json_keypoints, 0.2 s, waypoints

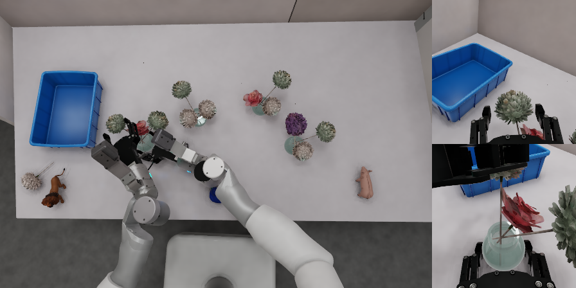R 535 190 21, 44 83 -34, 89 -46 0, 60. L 547 247 126, 86 44 -25, 50 -83 25, 66. Camera 295 -15 895, 25 -1 -97, -4 -100 0
{"right": {"points": [482.4, 90.4, 62.5, 499.5, 208.8, 21.3, 570.1, 171.8, 21.3]}, "left": {"points": [443.7, 193.5, 155.9, 568.4, 210.8, 136.2, 525.6, 282.2, 115.0]}}

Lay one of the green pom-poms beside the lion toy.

{"right": {"points": [482.4, 90.5, 62.5, 505.1, 205.8, 21.3, 564.1, 175.0, 21.3]}, "left": {"points": [450.0, 194.8, 152.2, 574.8, 212.2, 132.5, 531.5, 283.8, 111.0]}}
